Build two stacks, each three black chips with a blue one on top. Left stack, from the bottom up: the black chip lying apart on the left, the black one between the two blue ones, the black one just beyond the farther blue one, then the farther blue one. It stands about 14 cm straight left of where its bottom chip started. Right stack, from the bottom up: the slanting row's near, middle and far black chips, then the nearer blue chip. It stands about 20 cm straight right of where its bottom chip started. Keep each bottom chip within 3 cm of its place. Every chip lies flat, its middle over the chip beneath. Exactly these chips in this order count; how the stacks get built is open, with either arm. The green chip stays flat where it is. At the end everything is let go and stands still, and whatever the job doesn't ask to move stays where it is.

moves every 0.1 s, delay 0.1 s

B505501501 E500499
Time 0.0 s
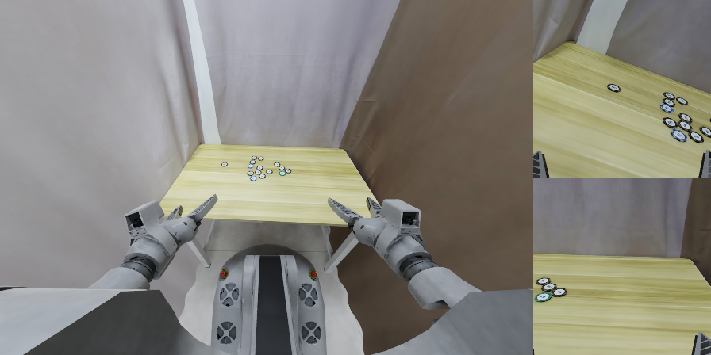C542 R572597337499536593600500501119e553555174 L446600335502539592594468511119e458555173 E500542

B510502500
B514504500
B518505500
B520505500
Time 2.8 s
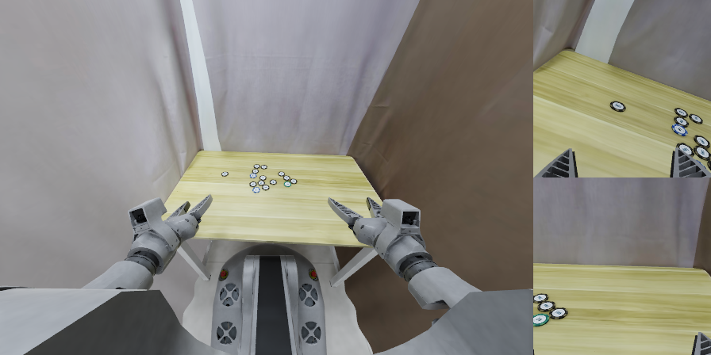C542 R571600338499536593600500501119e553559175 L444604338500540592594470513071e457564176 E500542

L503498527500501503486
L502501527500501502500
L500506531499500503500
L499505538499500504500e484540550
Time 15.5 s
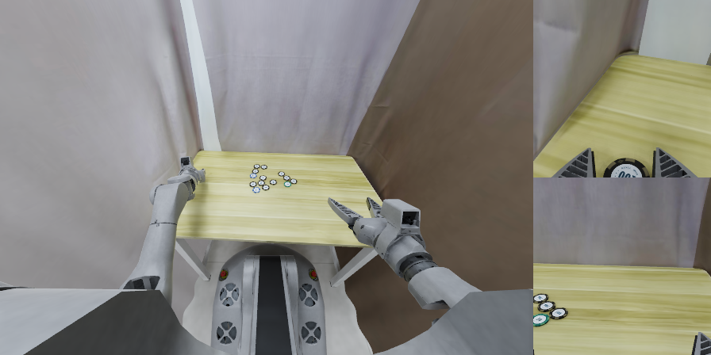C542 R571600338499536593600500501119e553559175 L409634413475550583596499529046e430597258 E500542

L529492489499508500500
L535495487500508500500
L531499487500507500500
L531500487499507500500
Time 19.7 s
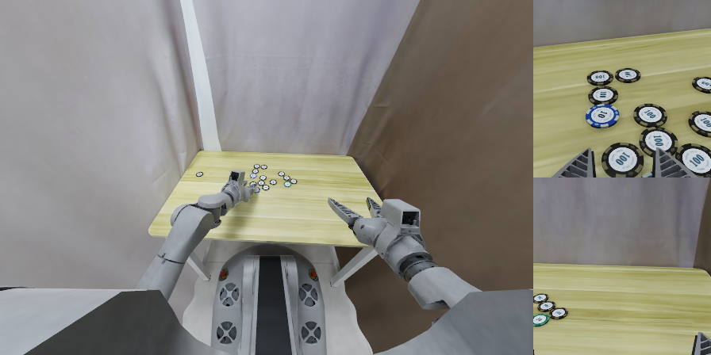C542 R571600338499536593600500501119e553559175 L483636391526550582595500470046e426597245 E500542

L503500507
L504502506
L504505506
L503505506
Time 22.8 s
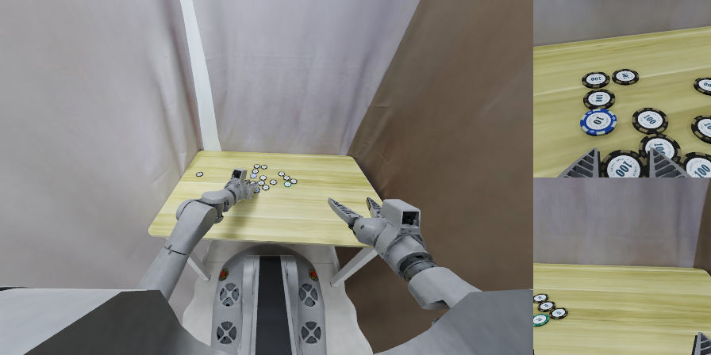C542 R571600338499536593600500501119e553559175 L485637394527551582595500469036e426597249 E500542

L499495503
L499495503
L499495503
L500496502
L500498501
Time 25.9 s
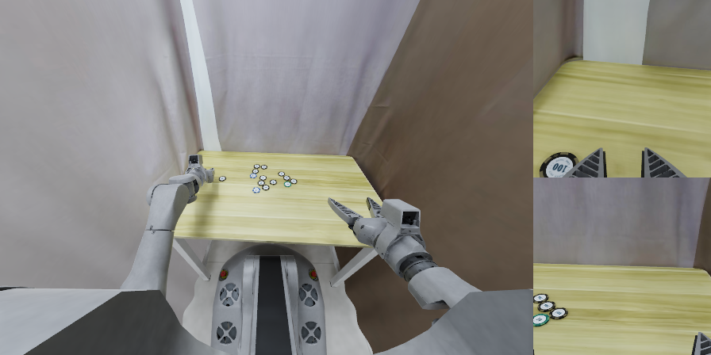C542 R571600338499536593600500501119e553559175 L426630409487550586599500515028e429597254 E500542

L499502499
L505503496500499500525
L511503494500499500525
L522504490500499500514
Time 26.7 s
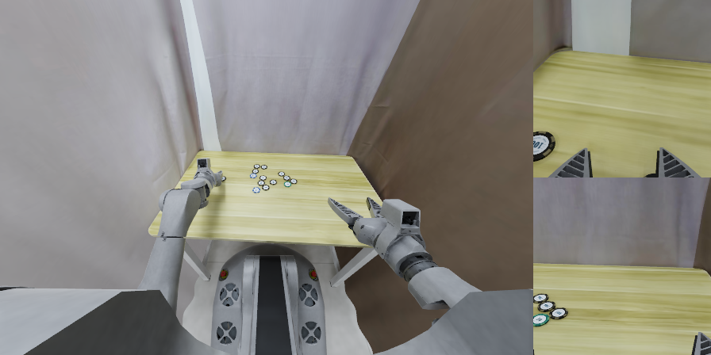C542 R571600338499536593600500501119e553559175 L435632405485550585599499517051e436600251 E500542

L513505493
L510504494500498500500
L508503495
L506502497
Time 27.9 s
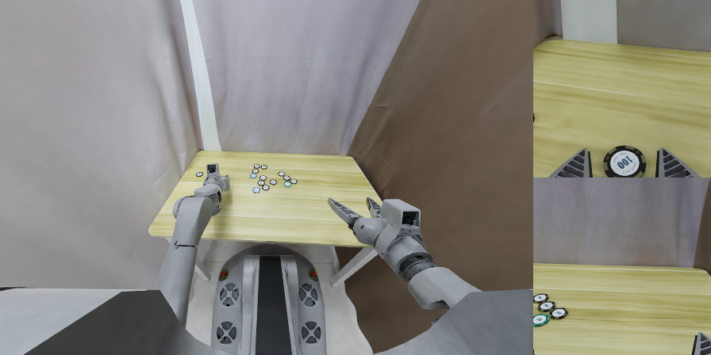C542 R571600338499536593600500501119e553559175 L443635401484551585598499519051e440601248 E500542

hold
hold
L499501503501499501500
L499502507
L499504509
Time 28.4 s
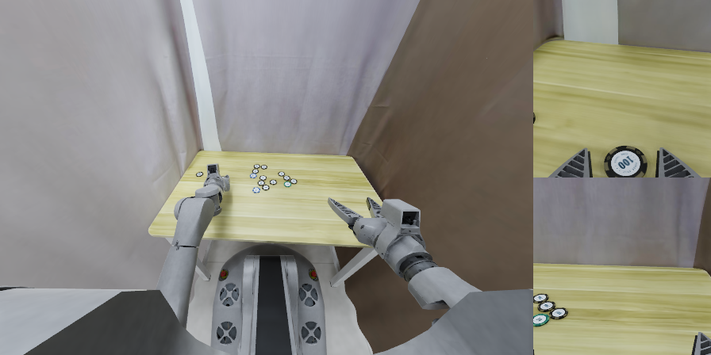C542 R571600338499536593600500501119e553559175 L443636402483550585598500520051e441601248 E500542

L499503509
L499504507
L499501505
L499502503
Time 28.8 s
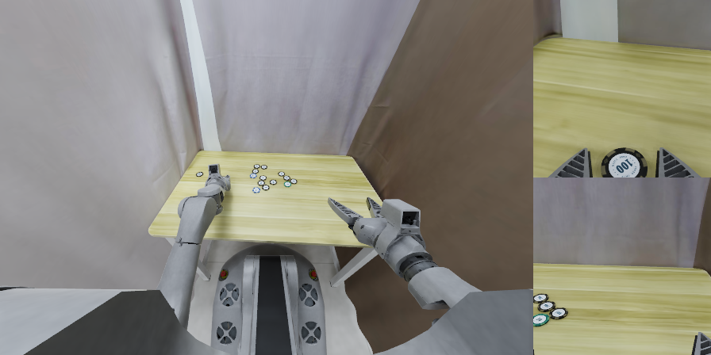C542 R571600338499536593600500501119e553559175 L442638404483550585598500520051e441600250 E500542

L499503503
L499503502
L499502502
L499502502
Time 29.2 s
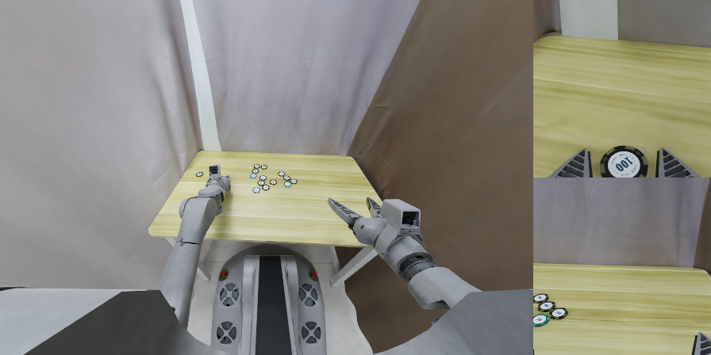C542 R571600338499536593600500501119e553559175 L442639404482550585598500520051e441600250 E500542

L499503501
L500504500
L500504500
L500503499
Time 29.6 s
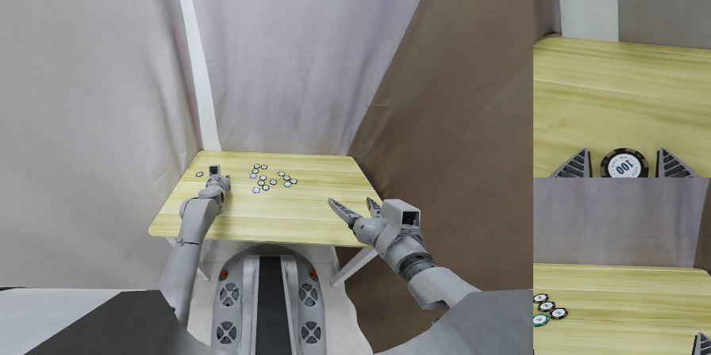C542 R571600338499536593600500501119e553559175 L442639405482549585598500520051e441600250 E500542

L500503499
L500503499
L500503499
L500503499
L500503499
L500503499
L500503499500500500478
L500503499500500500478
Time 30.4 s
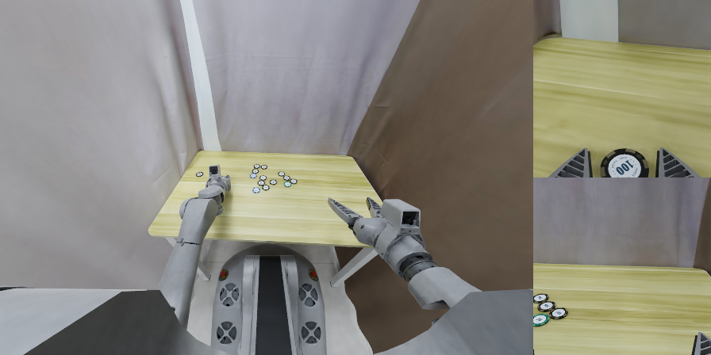C542 R571600338499536593600500501119e553559175 L442639405482549585598500520040e440600250 E500542

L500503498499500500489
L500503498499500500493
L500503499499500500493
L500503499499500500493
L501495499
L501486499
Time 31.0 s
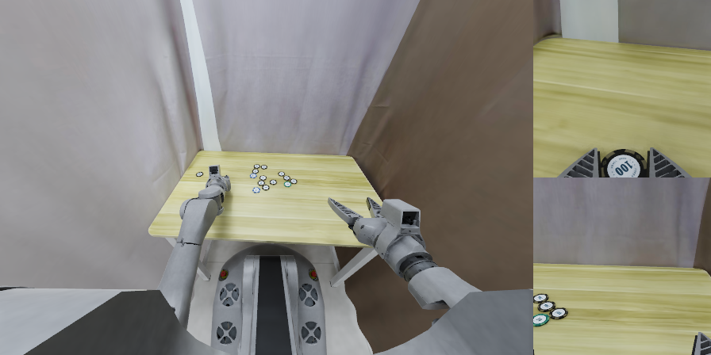C542 R571600338499536593600500501119e553559175 L442639405482549585598500520036e440600250 E500542

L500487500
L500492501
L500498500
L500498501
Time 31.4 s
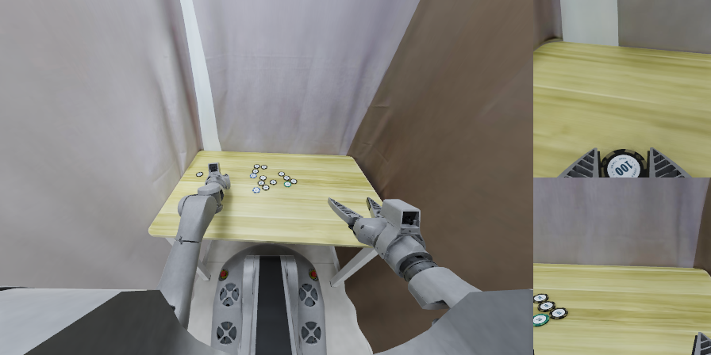C542 R571600338499536593600500501119e553559175 L442636405482550585598500520036e441600251 E500542

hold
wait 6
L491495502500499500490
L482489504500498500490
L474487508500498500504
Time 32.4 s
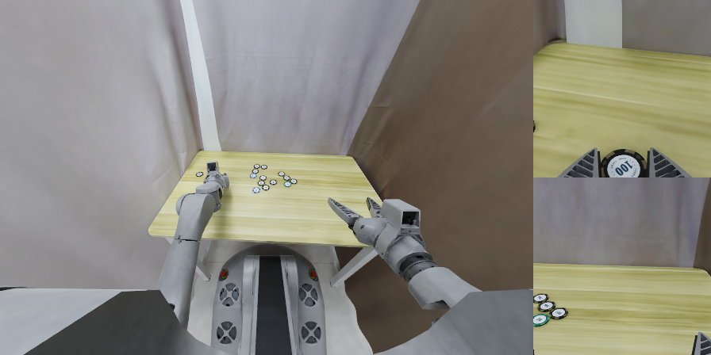C542 R571600338499536593600500501119e553559175 L438634405481550584598500522036e440600252 E500542

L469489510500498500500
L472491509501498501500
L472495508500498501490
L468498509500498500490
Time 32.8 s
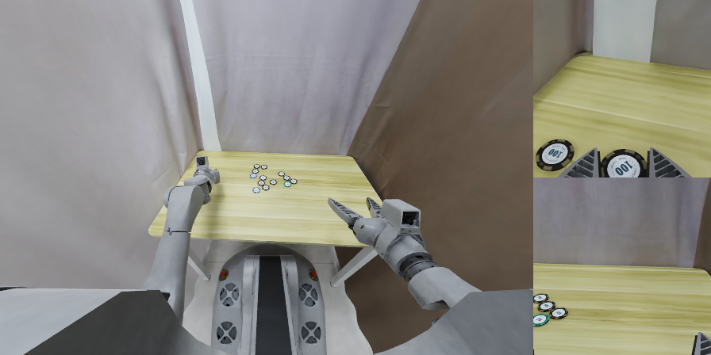C542 R571600338499536593600500501119e553559175 L426631408478550584597500526036e437599255 E500542

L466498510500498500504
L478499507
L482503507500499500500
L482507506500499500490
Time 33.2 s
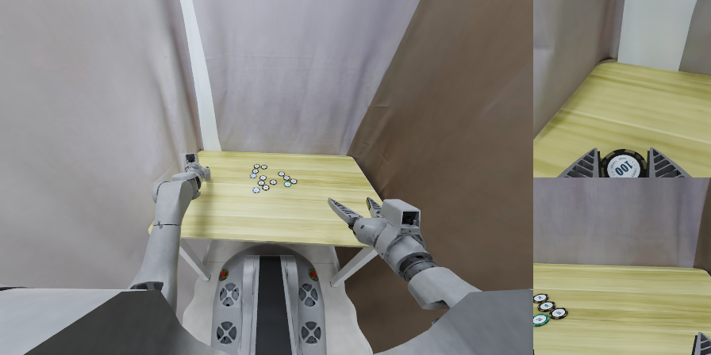C542 R571600338499536593600500501119e553559175 L417630411476550583596500528036e433598257 E500542

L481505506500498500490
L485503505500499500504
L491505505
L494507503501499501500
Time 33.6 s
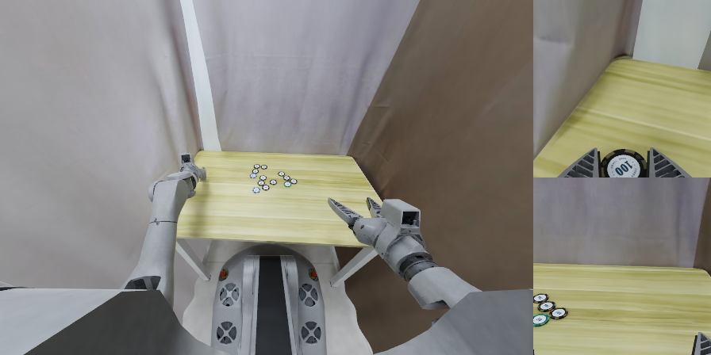C542 R571600338499536593600500501119e553559175 L410633412475551582596500530036e431597259 E500542

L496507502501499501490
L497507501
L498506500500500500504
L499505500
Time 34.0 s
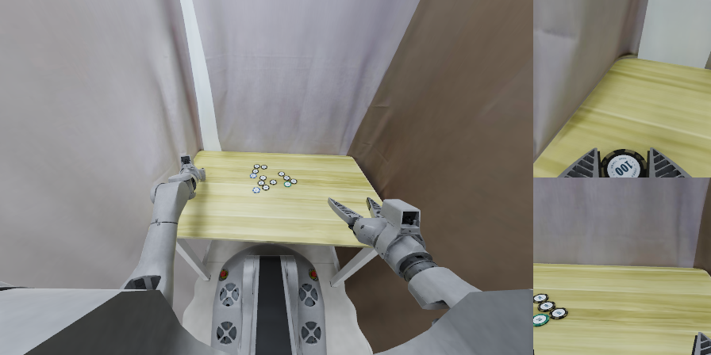C542 R571600338499536593600500501119e553559175 L409635413474550583595499531036e431597259 E500542

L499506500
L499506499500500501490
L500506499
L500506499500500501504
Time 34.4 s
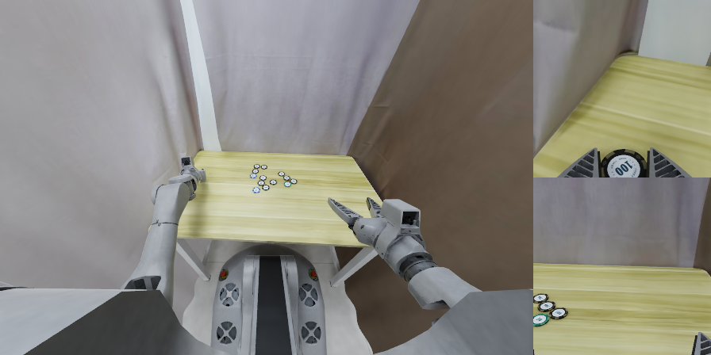C542 R571600338499536593600500501119e553559175 L409636413474550583595499531036e431597259 E500542

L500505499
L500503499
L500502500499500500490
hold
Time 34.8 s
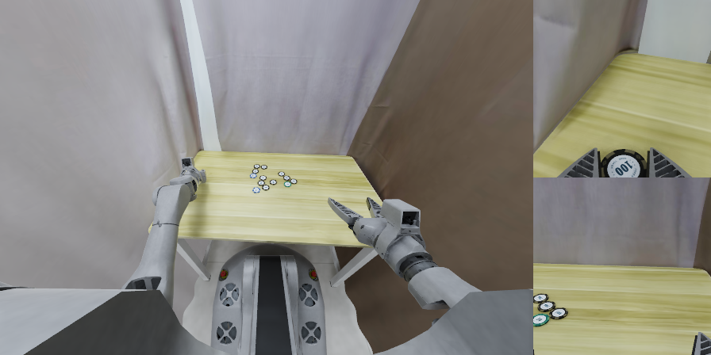C542 R571600338499536593600500501119e553559175 L409637413473550583595500531036e431597259 E500542

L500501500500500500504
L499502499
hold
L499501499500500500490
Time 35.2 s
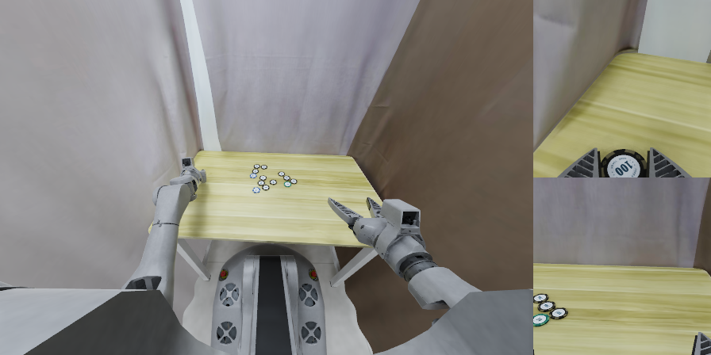C542 R571600338499536593600500501119e553559175 L409638413473550583595500531036e431597259 E500542

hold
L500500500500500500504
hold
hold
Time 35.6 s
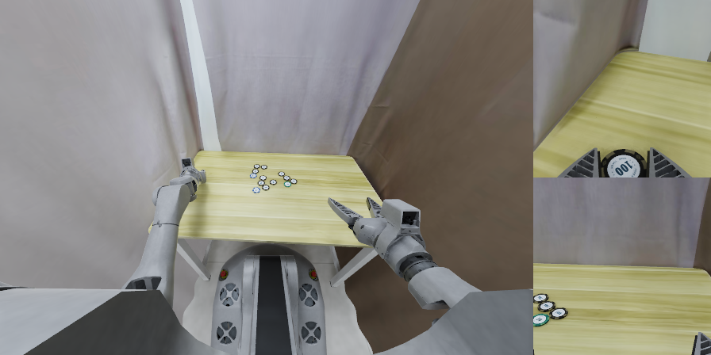C542 R571600338499536593600500501119e553559175 L408638413473550583595500531036e431597259 E500542

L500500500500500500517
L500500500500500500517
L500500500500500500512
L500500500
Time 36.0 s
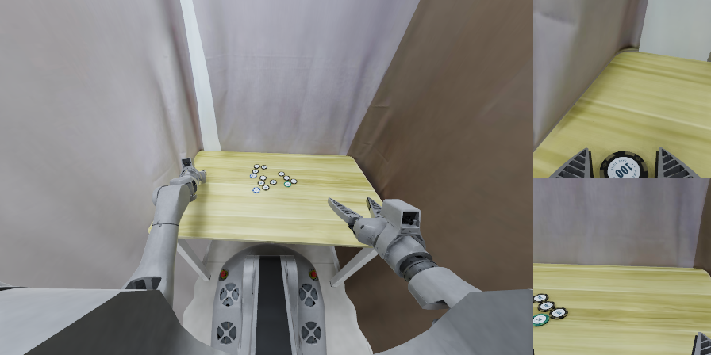C542 R571600338499536593600500501119e553559175 L408638413473550583595500531050e431597259 E500542

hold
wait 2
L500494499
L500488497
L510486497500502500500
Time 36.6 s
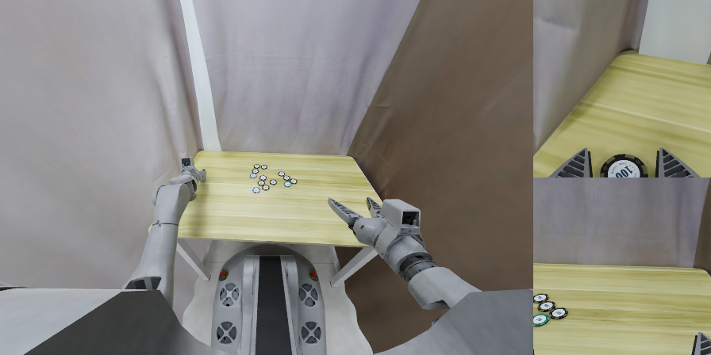C542 R571600338499536593600500501119e553559175 L408635413473549583595500531051e431597259 E500542

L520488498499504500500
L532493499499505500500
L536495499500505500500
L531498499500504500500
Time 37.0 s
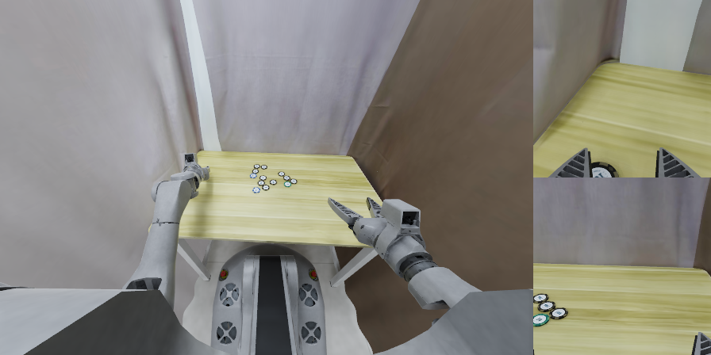C542 R571600338499536593600500501119e553559175 L417631413477549584597500526051e432598259 E500542

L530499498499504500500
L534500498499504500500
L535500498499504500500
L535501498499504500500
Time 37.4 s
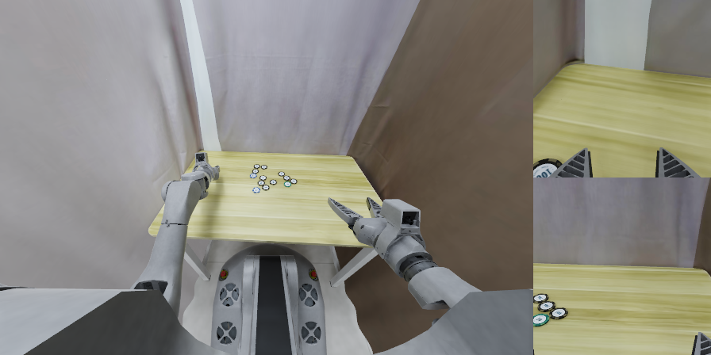C542 R571600338499536593600500501119e553559175 L432630413483549585598500519051e435598259 E500542

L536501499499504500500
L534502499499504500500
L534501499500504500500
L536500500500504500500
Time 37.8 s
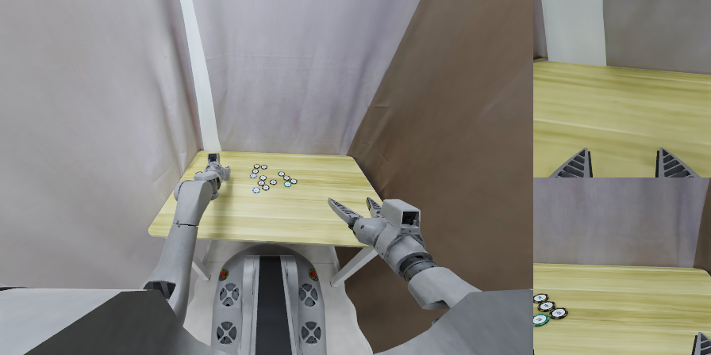C542 R571600338499536593600500501119e553559175 L446630413488550586599500514051e439599260 E500542

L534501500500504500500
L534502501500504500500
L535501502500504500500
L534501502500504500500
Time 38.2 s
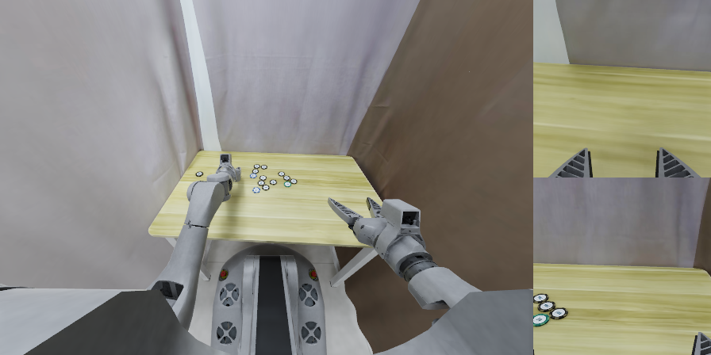C542 R571600338499536593600500501119e553559175 L461631413494550586600500507051e442599261 E500542

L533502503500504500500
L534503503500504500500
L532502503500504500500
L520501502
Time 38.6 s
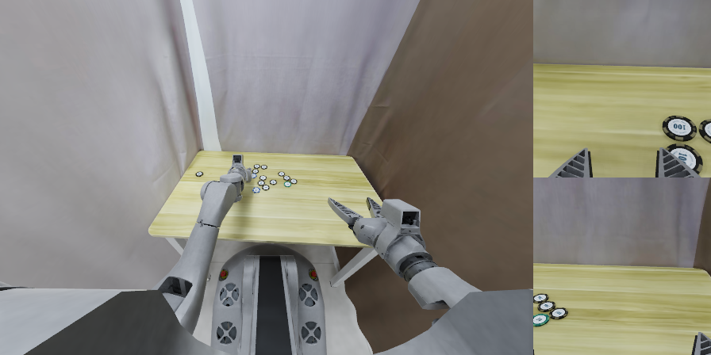C542 R571600338499536593600500501119e553559175 L473632414498550586600500502051e445599263 E500542

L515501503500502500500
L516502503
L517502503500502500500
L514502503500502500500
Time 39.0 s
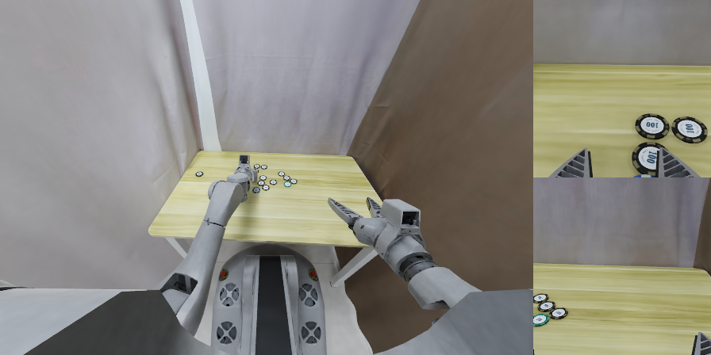C542 R571600338499536593600500501119e553559175 L480633415501551586600500499051e447599265 E500542

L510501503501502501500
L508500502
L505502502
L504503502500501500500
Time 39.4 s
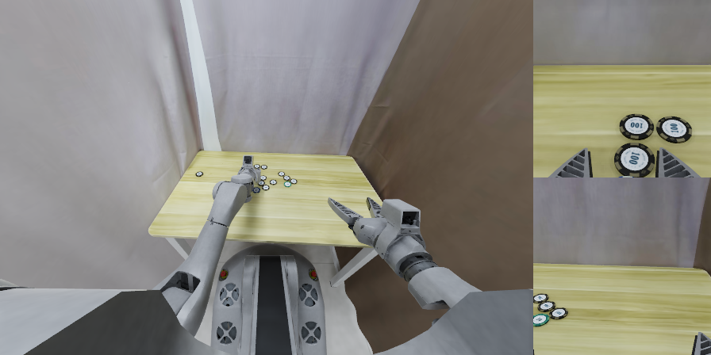C542 R571600338499536593600500501119e553559175 L483634415502550586600500497051e447598266 E500542

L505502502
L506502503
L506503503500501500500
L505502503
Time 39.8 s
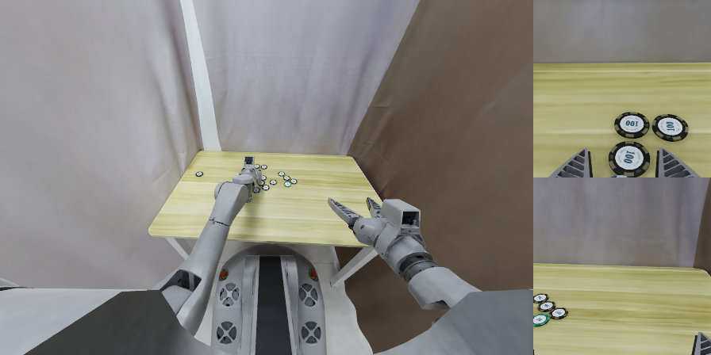C542 R571600338499536593600500501119e553559175 L485636416503550586600500497051e448598267 E500542

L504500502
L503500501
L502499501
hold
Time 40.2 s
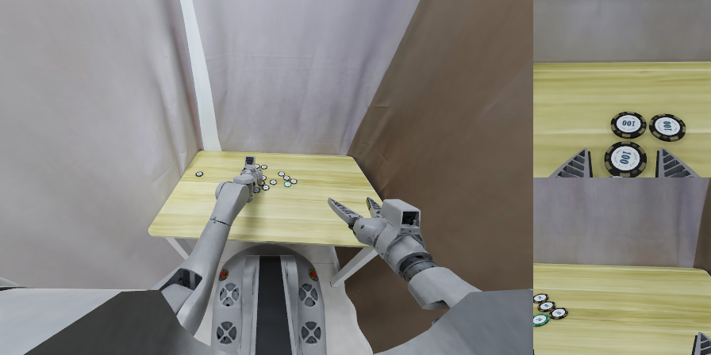C542 R571600338499536593600500501119e553559175 L486635417503550586600500496051e448598268 E500542

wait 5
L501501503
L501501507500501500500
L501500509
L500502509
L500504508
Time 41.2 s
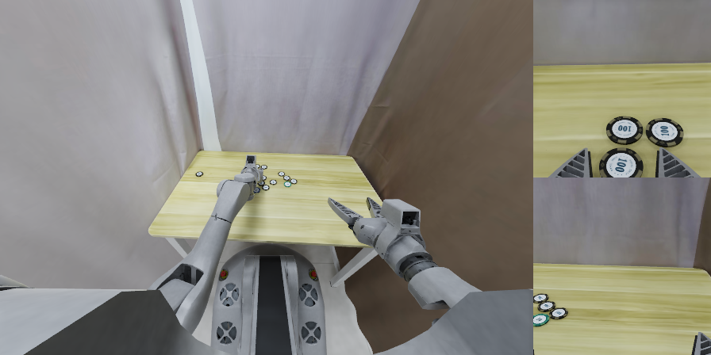C542 R571600338499536593600500501119e553559175 L486636419504550586600500495051e448597270 E500542

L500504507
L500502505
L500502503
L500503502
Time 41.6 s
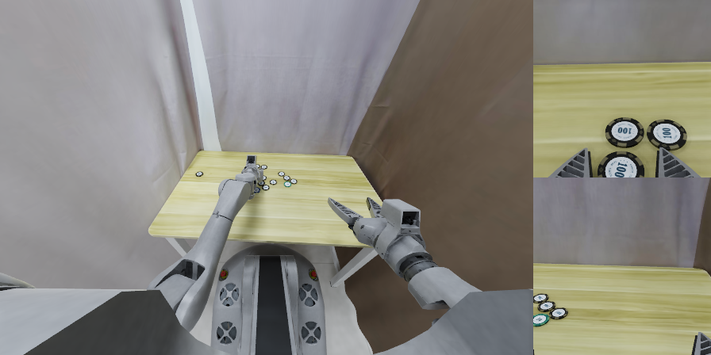C542 R571600338499536593600500501119e553559175 L486638421504550586600501495051e448597271 E500542

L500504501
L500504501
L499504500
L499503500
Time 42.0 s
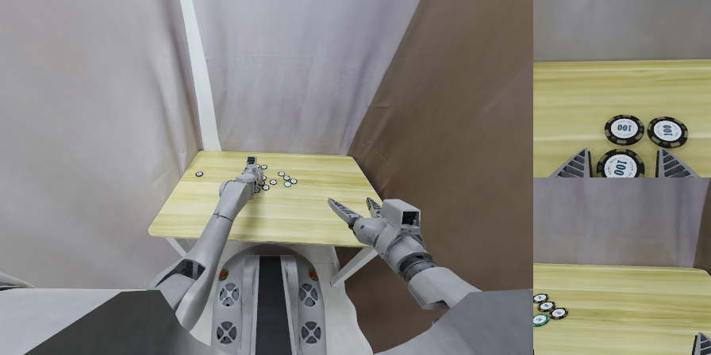C542 R571600338499536593600500501119e553559175 L487639422504550586600500495051e448597271 E500542

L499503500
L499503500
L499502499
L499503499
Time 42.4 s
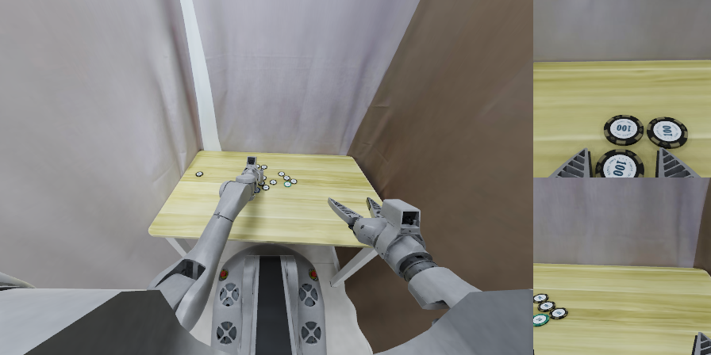C542 R571600338499536593600500501119e553559175 L487639422504550587600500495051e448597271 E500542

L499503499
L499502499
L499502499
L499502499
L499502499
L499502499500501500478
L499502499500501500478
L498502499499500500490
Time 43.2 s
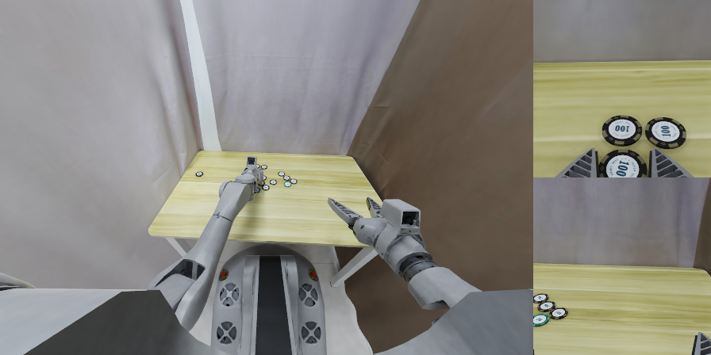C542 R571600338499536593600500501119e553559175 L487639422505550587600500494038e447597271 E500542

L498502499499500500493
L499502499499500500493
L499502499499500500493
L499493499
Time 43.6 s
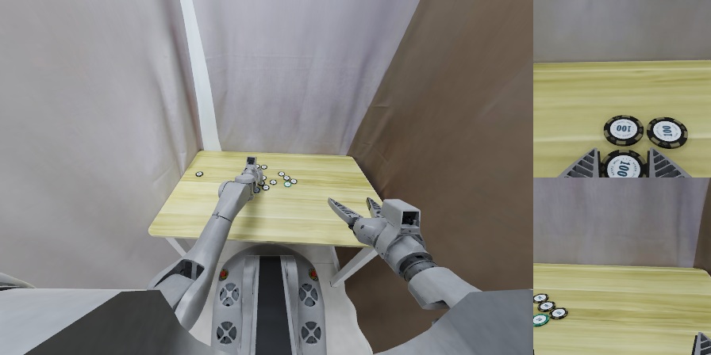C542 R571600338499536593600500501119e553559175 L487639422505550587600500494036e447597271 E500542

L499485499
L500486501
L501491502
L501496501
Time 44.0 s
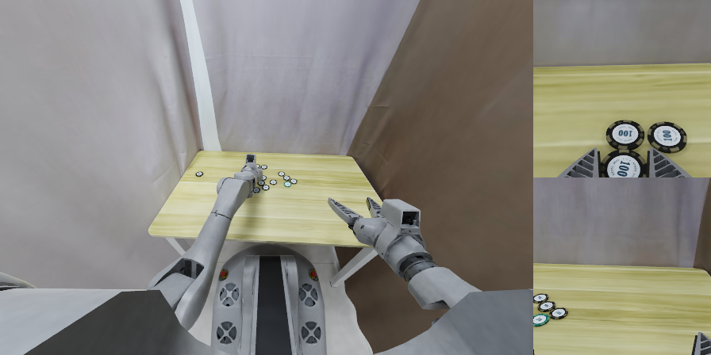C542 R571600338499536593600500501119e553559175 L486637421505551586600500494036e447597272 E500542

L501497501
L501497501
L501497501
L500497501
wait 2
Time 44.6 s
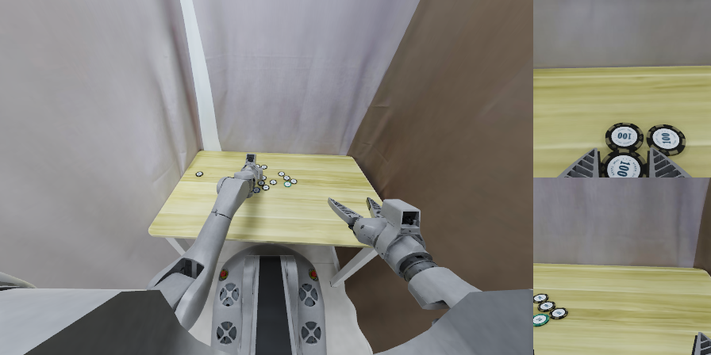C542 R571600338499536593600500501119e553559175 L486636421505551586600500494036e447596272 E500542

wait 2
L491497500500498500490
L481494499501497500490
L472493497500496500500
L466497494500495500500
